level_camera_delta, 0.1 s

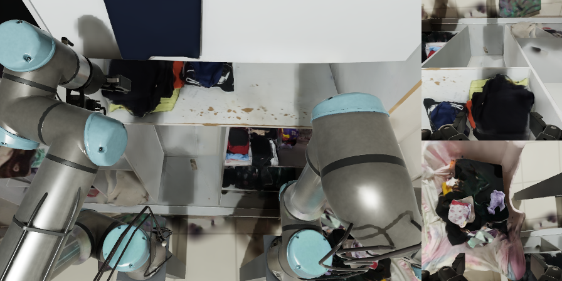R 619 898 198, 0 100 5, -99 -1 12, 88. L -274 513 467, 3 86 51, -100 1 4, 88. Camera 842, 0 86 51, 100 0 0

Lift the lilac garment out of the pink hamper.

R531567478507503507500
